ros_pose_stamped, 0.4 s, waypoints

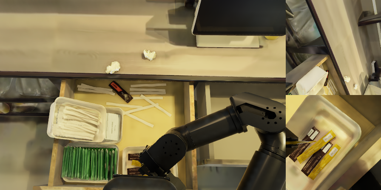R 197 -38 -66, 7 5 -100, -69 73 -1, 4. L 265 532 198, 70 -40 -59, -50 -86 -2, 105. Camera 143 -10 904, 31 1 -95, 2 -100 0
right_pose: {position: {x: 0.1968, y: -0.0382, z: -0.0663}, orientation: {x: -0.370, y: 0.928, z: 0.011, w: 0.040}}
right_gripper: {position: 0.0036}
left_pose: {position: {x: 0.2646, y: 0.5322, z: 0.1976}, orientation: {x: 0.860, y: -0.236, z: 0.439, w: 0.110}}
left_gripper: {position: 0.1046}

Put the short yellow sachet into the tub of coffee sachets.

right_pose: {position: {x: 0.1870, y: -0.0341, z: -0.0657}, orientation: {x: -0.421, y: 0.906, z: 0.015, w: 0.037}}
right_gripper: {position: 0.0000}
